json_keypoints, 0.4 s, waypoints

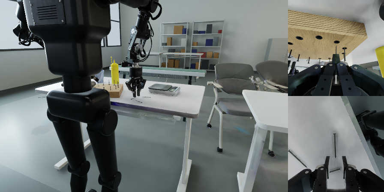R 262 -170 41, 1 0 -100, -89 46 -1, 25. L 323 172 88, 42 -57 -70, 81 59 0, 2. Camera -575 -596 339, 87 39 -31, 41 -91 0
{"right": {"points": [261.0, -169.6, 161.4, 282.2, -180.1, 41.6, 242.0, -159.4, 41.2]}, "left": {"points": [272.3, 240.4, 172.4, 332.1, 178.2, 88.3, 314.3, 165.1, 88.2]}}

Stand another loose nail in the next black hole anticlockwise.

{"right": {"points": [259.9, -169.3, 151.7, 281.4, -179.7, 31.9, 240.7, -158.9, 31.5]}, "left": {"points": [272.8, 240.9, 168.3, 331.6, 178.1, 84.0, 315.5, 166.3, 83.9]}}
